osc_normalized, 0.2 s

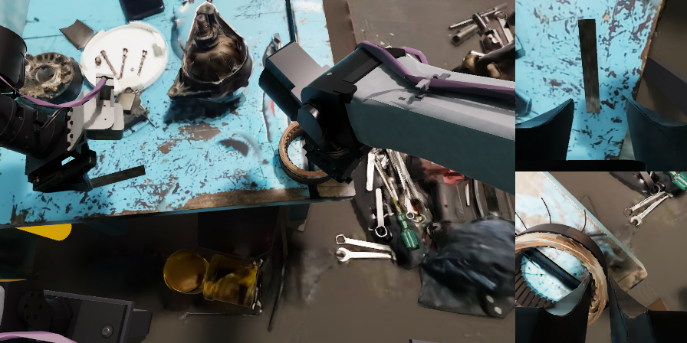R 281 -78 33, 34 -25 -91, -59 -80 0, 16. L 220 299 63, 7 -40 -91, -94 -35 7, 50. Camera 54 -17 562, 35 10 -93, 12 -99 -6

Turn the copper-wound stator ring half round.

[0.022, -0.003, 0.000, 0.000, 0.006, 0.146, 1.00, -0.005, 0.027, 0.131, 0.001, -0.009, 0.008, -0.23]
